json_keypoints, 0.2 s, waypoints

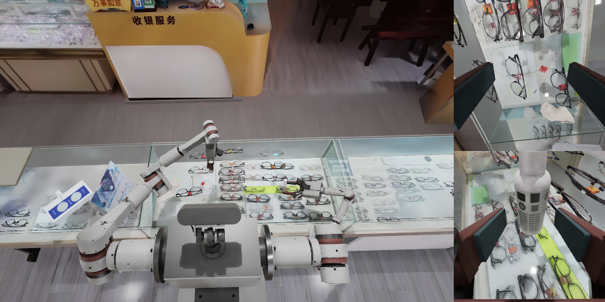R 418 -368 35, 32 82 -47, 93 -36 0, 55. L 502 26 178, 0 0 -100, -99 14 0, 77. Camera -165 -45 1338, 54 0 -84, -2 -100 -1
{"right": {"points": [379.6, -466.2, 91.8, 383.0, -354.1, 35.0, 453.1, -381.3, 35.1]}, "left": {"points": [502.1, 26.4, 297.5, 453.5, 33.1, 177.8, 549.6, 19.4, 177.3]}}

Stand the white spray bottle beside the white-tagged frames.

{"right": {"points": [375.7, -474.9, 110.5, 377.8, -362.2, 54.4, 449.3, -389.8, 54.0]}, "left": {"points": [502.1, 26.4, 297.6, 453.1, 33.1, 177.8, 550.1, 19.4, 177.4]}}
